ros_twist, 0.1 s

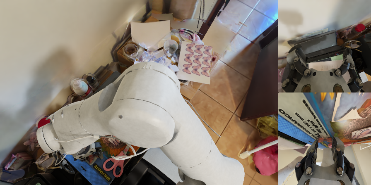R 289 -43 216, -28 12 -95, -40 -92 1, 46. L 453 342 314, 78 -21 -59, -27 -96 -1, 120. Camera 170 -177 946, 19 -23 -95, -77 -64 0

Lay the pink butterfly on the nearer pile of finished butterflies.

right_twist: {linear: {x: -0.005, y: 0.009, z: 0.001}, angular: {x: 0.00, y: 0.00, z: 0.00}}
right_gripper: {position: 0.040}
left_twist: {linear: {x: 0.000, y: 0.000, z: 0.000}, angular: {x: 0.00, y: 0.00, z: 0.00}}
left_gripper: {position: 0.120}
